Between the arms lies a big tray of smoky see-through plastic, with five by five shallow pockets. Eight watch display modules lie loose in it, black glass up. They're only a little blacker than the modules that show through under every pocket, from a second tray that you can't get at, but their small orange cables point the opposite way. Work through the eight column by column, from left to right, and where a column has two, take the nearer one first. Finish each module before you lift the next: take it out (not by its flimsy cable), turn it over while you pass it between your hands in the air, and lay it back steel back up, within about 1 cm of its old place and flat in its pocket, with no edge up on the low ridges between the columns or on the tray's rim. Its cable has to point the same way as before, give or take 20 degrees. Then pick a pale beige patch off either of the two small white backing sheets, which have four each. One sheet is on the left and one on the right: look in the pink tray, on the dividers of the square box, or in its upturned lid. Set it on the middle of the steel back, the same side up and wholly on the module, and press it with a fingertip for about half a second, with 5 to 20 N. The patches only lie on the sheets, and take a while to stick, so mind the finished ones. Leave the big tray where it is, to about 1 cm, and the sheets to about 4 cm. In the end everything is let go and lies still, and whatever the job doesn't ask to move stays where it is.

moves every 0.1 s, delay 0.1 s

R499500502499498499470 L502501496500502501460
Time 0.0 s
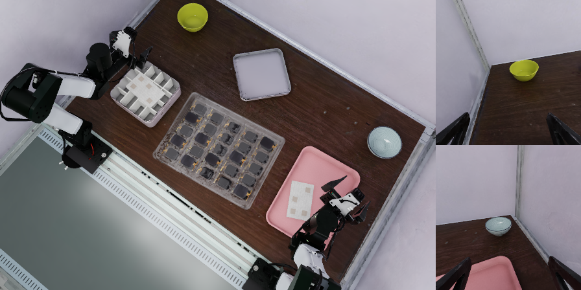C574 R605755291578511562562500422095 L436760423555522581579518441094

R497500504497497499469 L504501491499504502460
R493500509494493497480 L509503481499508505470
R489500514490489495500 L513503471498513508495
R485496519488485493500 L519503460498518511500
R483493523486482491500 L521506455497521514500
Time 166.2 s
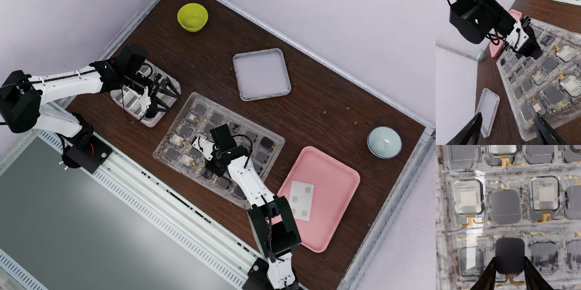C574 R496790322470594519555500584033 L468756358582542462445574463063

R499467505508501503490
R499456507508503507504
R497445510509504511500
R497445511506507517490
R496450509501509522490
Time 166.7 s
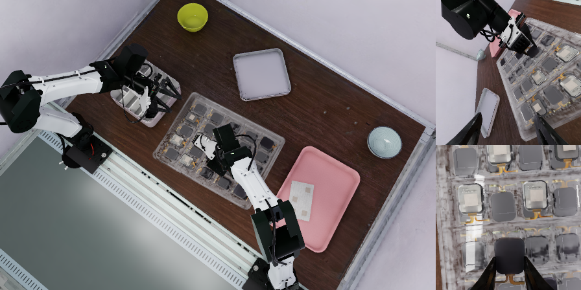C574 R497785323468592522556500583033 L468756358582542462445574463063

R495457507497511525490
R493462505494512527490
R491461505493512528490
R490460505494511529504
R490459505494511529500
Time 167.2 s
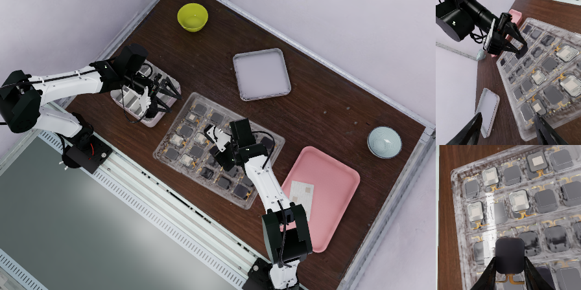C574 R500778325451584521566521572033 L468756358582542462445574463063

R490459506494511529490
R490458506495511530490
R490457506495511530490
R491457506495511530504 L503499497501501498500
R491454508496511530500 L506499495501503497500
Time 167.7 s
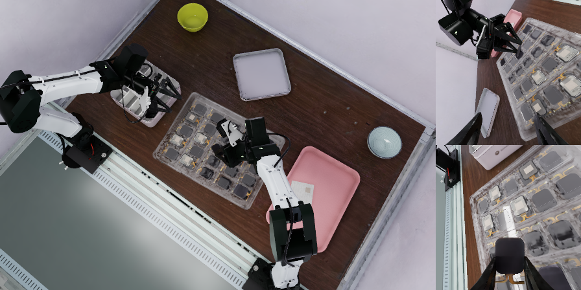C574 R501775326432571520568549555033 L468756358582542462445574463063

R492452509497511530490 L512498492503505492500
R492451509497511530490 L518497489505507488500
R493451509497511530490 L525494483507510483500
R493450509497511529490 L528493480508512479500
R494450510497510529504 L530491479509513477500
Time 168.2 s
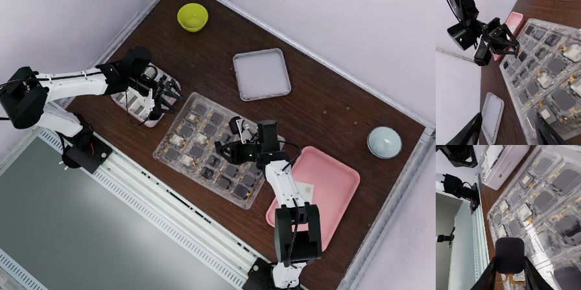C574 R502771327419553525558574534033 L473757356583537459449580468063

R495448510498510529500 L531488478510514474500
R496448511499510529490 L531484477510515473500
R497448510499510529490 L530482476511515472500
R497446511500510529490 L528481476511515472500
R498444511500510528504 L529478477511515471500
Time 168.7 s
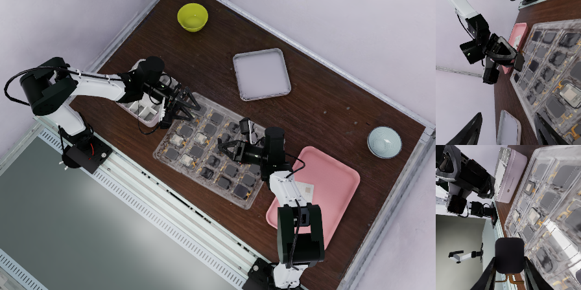C574 R503767328412532535539591513033 L485758350584523450464591481063

R499445510500510528500 L530475477511515470500
R500448509500510527490 L531472478511514470500
R500453508500509525490 L528473477511513472492
R499460508499509523490 L524474478509511476492
R499466508501507517504 L516477482507508482495
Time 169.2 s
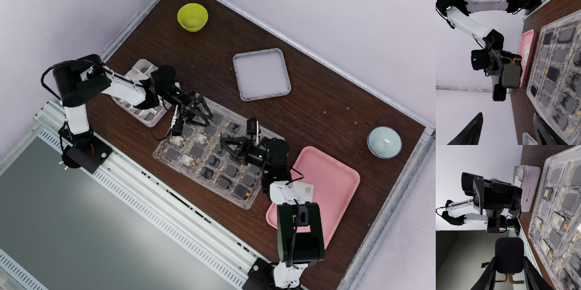C574 R503758330411511545512599500033 L496757343579508440486599494059

R499471506503505511500 L512481484505505486500
R499474505505503507490 L510485486504504490500
R498479503506502504490 L511488486503503492500
R497482503505501503490 L510491488502502494500
R497484502505501502490 L509492490502501495500
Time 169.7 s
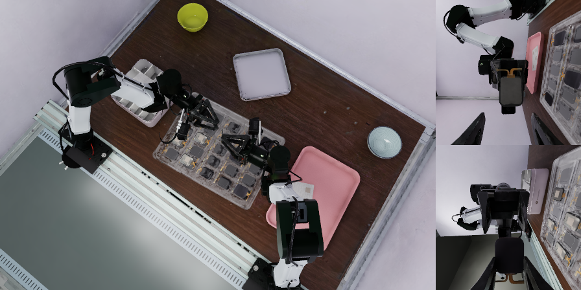C574 R504754331413502549501600497033 L501754339576502435496600498056

R498486503505501501490 L509492491502500495500
R499489502504501501490 L510492491502499495500
R498491501503500500490 L511493491501499496500
R498492501 L510494494501499496500
R498494500 L508494497501498496500
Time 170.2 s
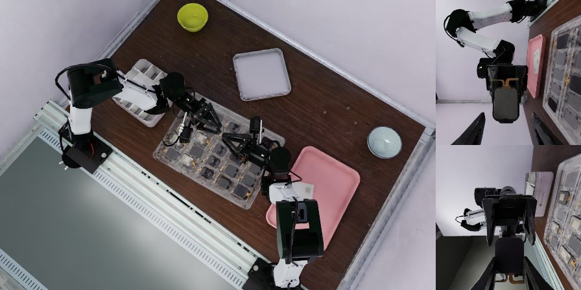C574 R504752332414500550500600500033 L503753335575501433497600499056

R498494500 L506493499501498496500
R499494501 L504492498501498496500
R499494501 L504492498501499496500
R500495501 L504492498501499496500
R500498500 L503493498501499497500
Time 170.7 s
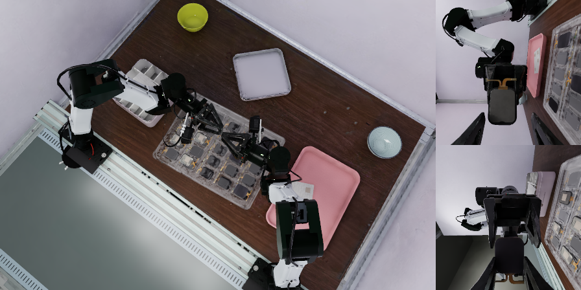C574 R504751332413499550500600501033 L504753335575501434498600499056

L502495499
R500503499 L501497499
R500502500 L500498500
L500498500
L500498500
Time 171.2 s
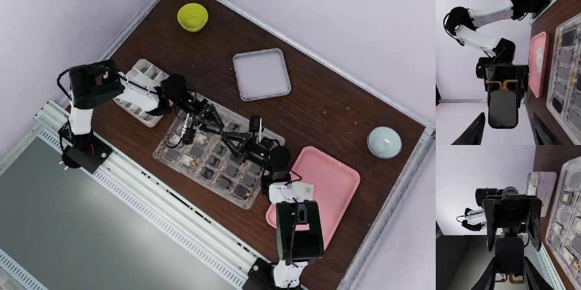C574 R504751332413499550500600501033 L505752335576500435500600499056

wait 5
L499498500
L499498499
L498496499
L497495498
L497495499
L497496499
L498499499
L498501499
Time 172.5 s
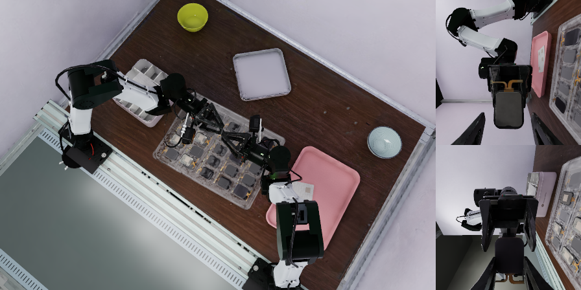C574 R504751332413499550500600501033 L505751335576499435501600500056

L498501499
L498501499
L498501499
L498501499
L498503499
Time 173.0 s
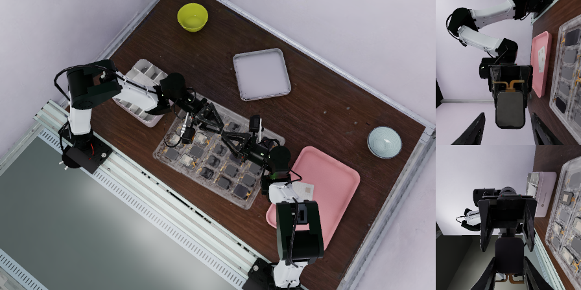C574 R504751332413499550500600501033 L505750335576499435501600500056

L498503499
L498503499
L498503499
L499502499
hold
hold
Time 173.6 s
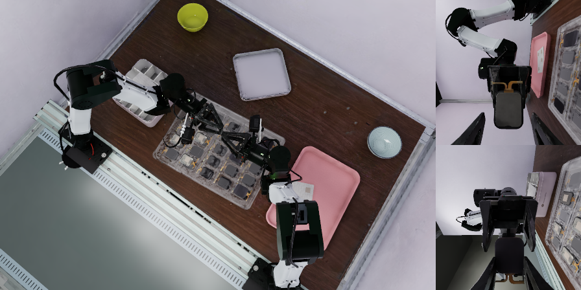C574 R504751332413499550500600501033 L504751334576500435500600499056

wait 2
L500500500500500499470
L500500500500500499470
L500500500500500499480
L500500500501500499493
L500500500501500499493
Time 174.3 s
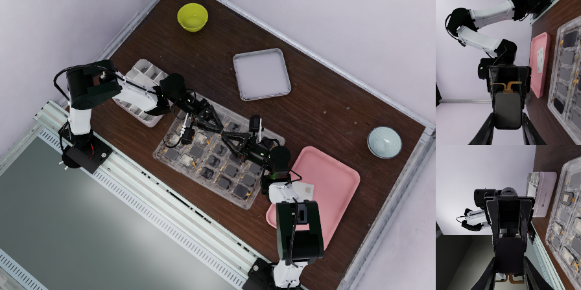C574 R504750332413499550500600501033 L504751334576500435500600499033

L500500500500500499493
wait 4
R500501500500500500514
R500501500500500500513
R500501500500501500511
L501503500
L501504500
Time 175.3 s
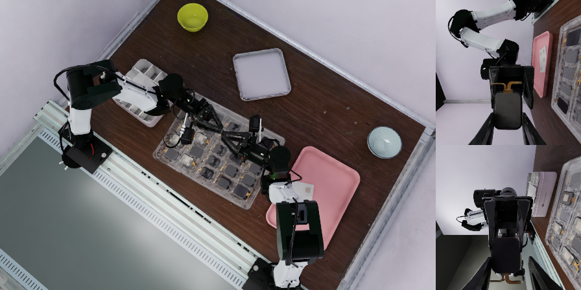C574 R504750332413499550500600501045 L504750334576498435503600500033

L501505500
R504501497 L501505500
R509501496 L501505500
R517503490499500499500 L501506500499499504490
R523504484498500497500 L500506499498498506490
R531506479497500492500 L500508498496496510490
R532504474498498488500 L499509498494493512504
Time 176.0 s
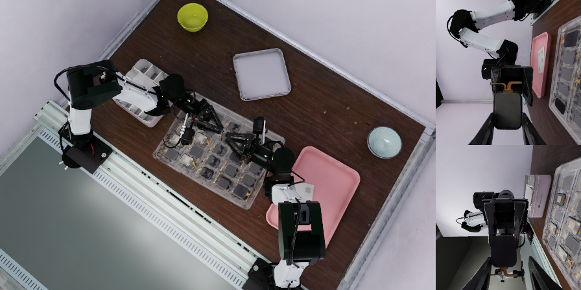C574 R508752331415501552501600500045 L504751334576500435500600499033

R530506472496496482500 L498508498491489516500
R528516470493495478500 L497504498490487517490
R526526469488495476500 L497500499489485518490
R525528469487494475500 L498500500489484518490
R526528467486494474487 L498504501489484520504
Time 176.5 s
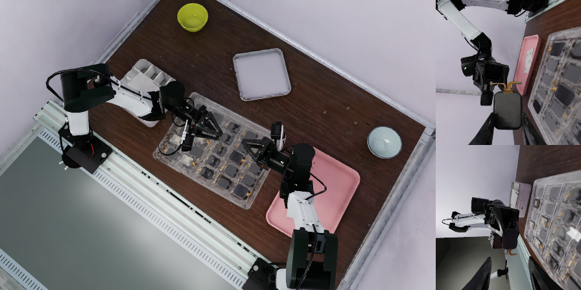C574 R521752326418521553524597499045 L503757331581510442479597489033

R527528464486495474487 L498507501488483521500
R528527462486496473491 L497508501488483522490
R528525461487496473500 L496508501488483522490
R529522462487496473500 L496508501488483522504
R530519464488497473500 L496509501488483521500
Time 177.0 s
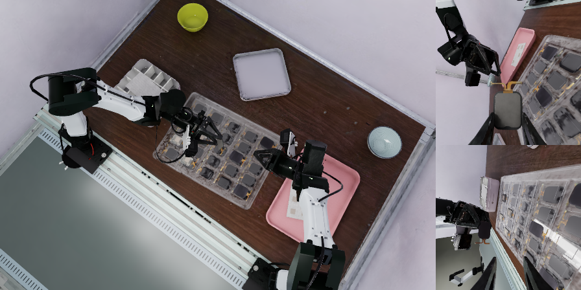C574 R532761318428552547553584489033 L502761329585526454458586472033

R531517465489497473500 L496509501488483521490
R531515466489497474500 L497506501488483520490
R532514467490497474500 L498502501488483519490
R533513468490498474500 L501497501488483518504
R532512468490498473500 L503493500489484517500
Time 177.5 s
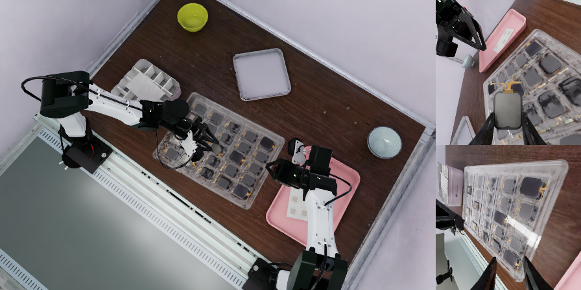C574 R543768310449576539577561482033 L499771327581547464441566453033

R532511469490498473500 L502494500489484517490
R533512469490498473500 L501495500489484517490
R533514468489498473500 L500496499488483518490
R533515467489498474500 L500496499488483518504
R532518464488499474500 L500498498488483518500
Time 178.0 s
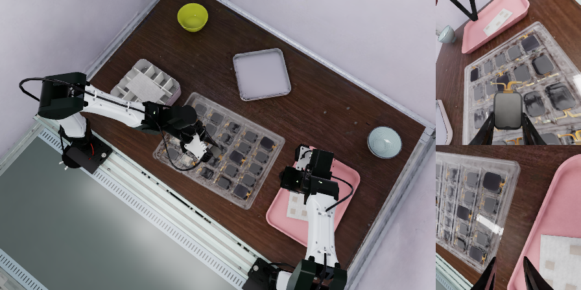C574 R555771303476591533593531480033 L498774326572563471437543435033

R528521464486499477500 L499502498488484519490
R525522466486499480500 L498506497488484520490
R518525470485499486500 L497511497489485521490
R511529473484498491500 L496511497490486520504
R505525478486499496500 L497506498493489514490
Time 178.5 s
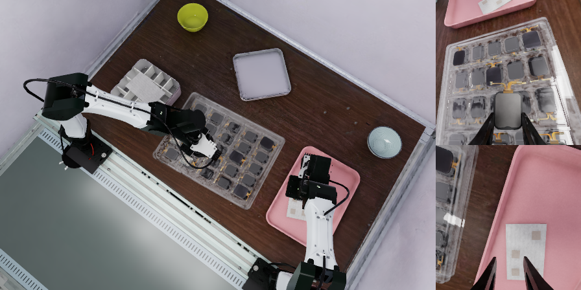C574 R565777296500597523597505478033 L496777324560575474442519421033

R501526480486499499500 L498507499494492511493
R498523482488499501500 L499507499496494508493
R496522483489499502500 L502506499496495507493
R496518484490499502500 L504502499497497504490
R496513485492499502500 L506498499498498502490
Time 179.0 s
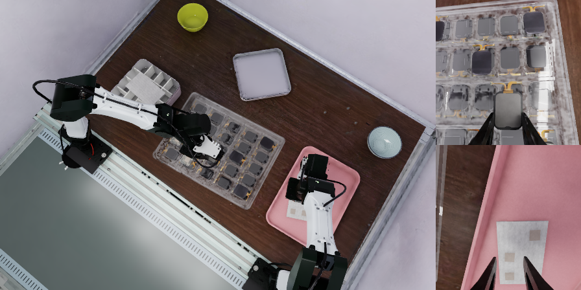C574 R566784293502599513598501478033 L493784324549583475448505415033

R496509486494499501500 L507497499
R496507487494499501500 L507498498499499500504
R496507487494499501500 L507500498
R496507486494499501500 L507500499499500500490
R496506487494499501500 L507498499
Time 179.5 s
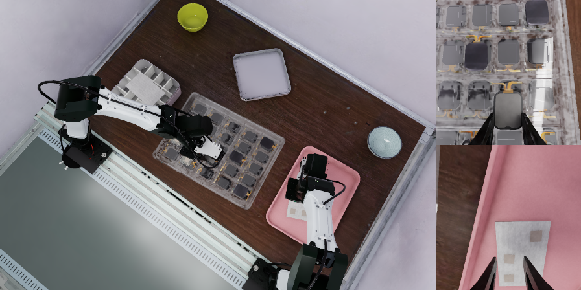C574 R566786293502599511598501479033 L492787323546585475449502414033

R496505488495500501500 L508495499
R497503492496500501500 L509492499500500498504
R498501495 L509491499
R499500497 L509491499499500497490
L509491500
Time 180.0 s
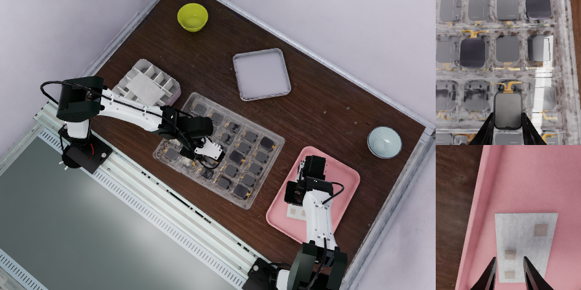C574 R565787290501600506598501479033 L492788323544586475449501414033

L508491500
L508491500500500497504
R501499502 L507493500
R501499502 L504495500500500499490
R501499502 L501498500
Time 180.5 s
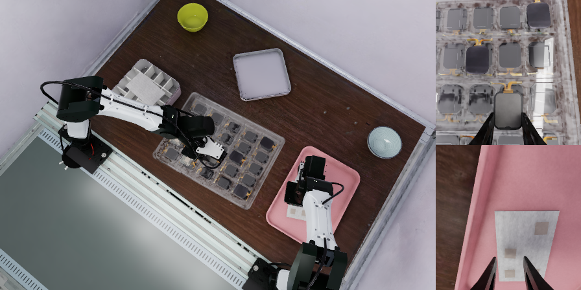C574 R565787289500600506598501479033 L494786323546585475449502414033

R501499502 L499500500500500500504
R501499502
R501499502 L498501500500500501490
hold
L498501500500500501504
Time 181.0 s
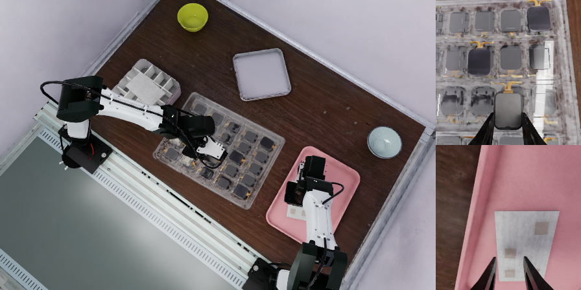C574 R565787289500600506598501479033 L495786323547585475449502414033

hold
L499500500500500500490
hold
L500500500500500500504
hold
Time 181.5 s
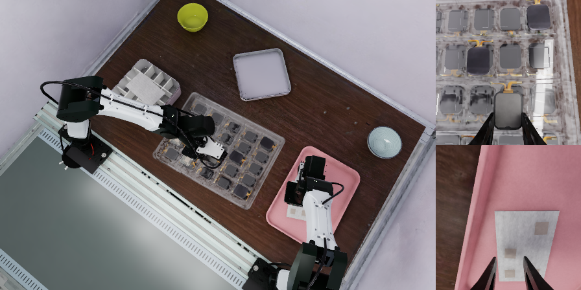C574 R565787289500600506598501479033 L494786323546585475449502414033

L500500500500500500490
hold
L500500500500500500504
hold
R501504501499502501495 L500503500500500500490
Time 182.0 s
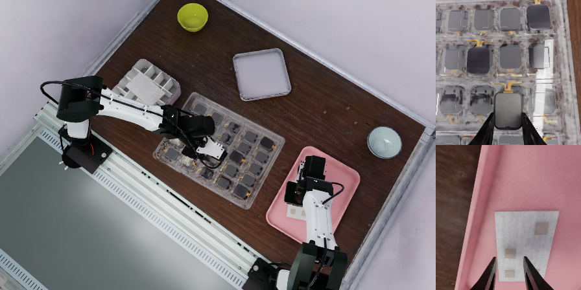C574 R565787289500600506598501479033 L494786323546585475449502414033

R502507500498504501495 L500506500500499501490
R502508499497504501500 L500507500500499501504
R501507498497503501500 L499509500500499502500
R501506499498503501500 L499511500500500502490
R501506498 L499511500
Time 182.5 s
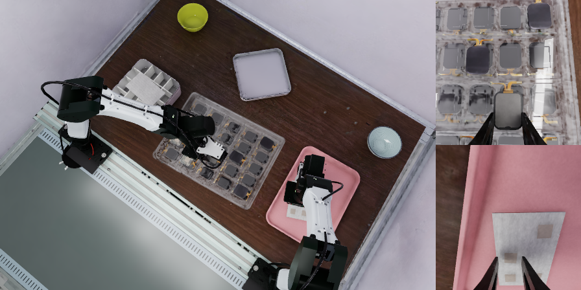C574 R565789289499600502598501478029 L494787323546585475450501414033

R501507497498502501500 L499511500500500502490
R501507497497502500500 L499510500500500502504
R501506497 L499508500
R501504498 L500506500500500501490
R501503498 L500504500
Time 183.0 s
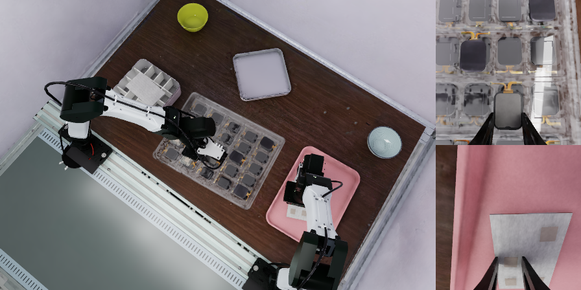C574 R565791289499600500597501477029 L494789323544586475450500414033

R500503498 L500504500
R500503498 L500504499
R501503498 L500504500
R501503498 L501503500500500500504
R500503498
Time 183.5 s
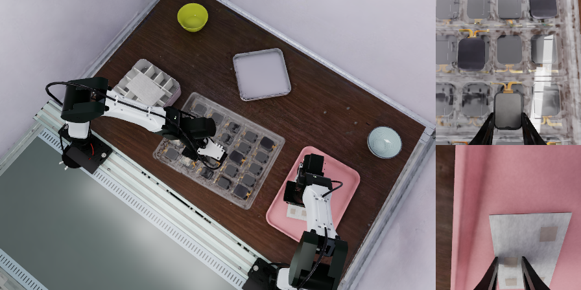C574 R565791289499600500597501476029 L493790323543587475450500414033

R500503498 L501501500500500500490
R500503498500500500482 L501501500500500500514
R501503498500500500482 L500501500500500500507
R500503497499500501488 L500501500500500500505
R500503497
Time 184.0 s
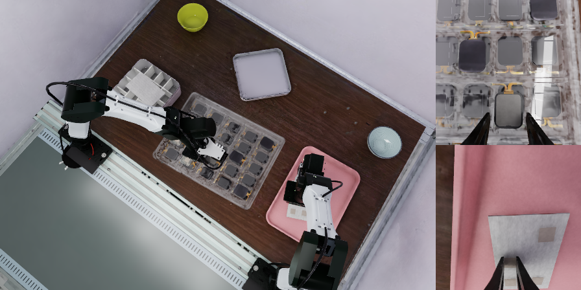C574 R565791289499600500597501476015 L494790323544586475450500414042

R499503497
R500503497
R500503497499500501507
R500503497 L500496500500500499500
R500503497 L501491500500500498500
R501498499501500500500 L503479502500500494500
R501493500503500499500 L504467503500500490500
R499483505507498498500 L502455508502502485500
R497473510512497497500 L500446511503505481500
R488466516514492497500 L493447519506509478500
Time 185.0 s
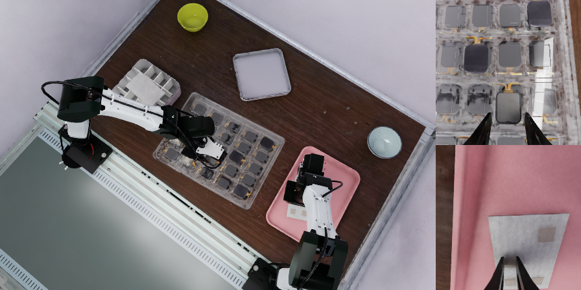C574 R565790289500600502597500476015 L493784323549583474449504414040

R480463520515488496500 L488455526509512477500
R467473522510482497500 L482465529510514477500
R460481523507478498500 L480469527511516478500
R469485520505482498500 L487472517509515481500
R469489518503481498500 L489471515509516480524
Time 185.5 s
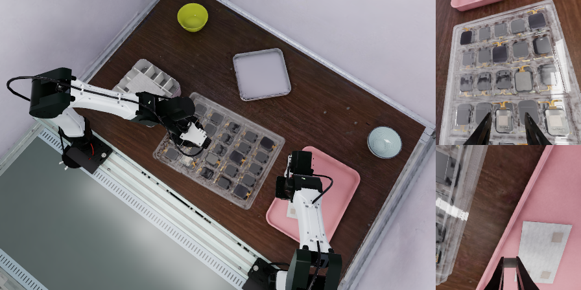C574 R556782296501599513600500491015 L487775334561576477444521420040

R467493518501480498500 L487471515509517479524
R470494516501481498500 L486476514508515482516
R465493516500479498500 L484473517509515481500
R465493515500479498500 L485471515510517479500
R469492514500481498500 L485475512508516482500
